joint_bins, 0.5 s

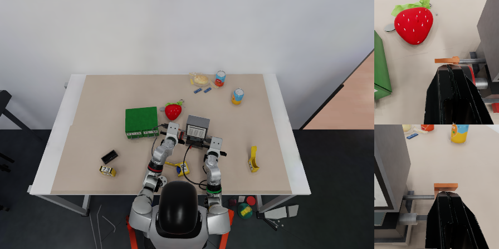R joints -33 -2 -4 -21 13 62 -25, 399 -154 111, 93 -18 -33, -19 -98 1, 0. L joints -57 6 -4 3 -28 72 21, 438 47 114, 84 -15 -52, -19 -98 -2, 0. Camera -108 -15 1107, 51 1 -86, 5 -100 2

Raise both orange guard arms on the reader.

119 126 125 137 129 128 130 1 119 129 128 143 130 122 124 0
